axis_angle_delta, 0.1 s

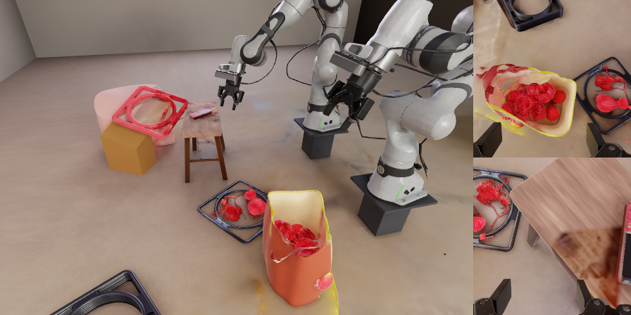R 521 -316 368, 30 23 -93, 68 -73 3, 72. L 346 374 582, 46 -2 -89, 4 -100 4, 88. Camera 792 1033 935, -19 -82 -54, -97 23 0

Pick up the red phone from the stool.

right position: 1.1 -2.5 2.0; rotation: 0.79 -0.31 -0.53 3.5; gripper: 7.2
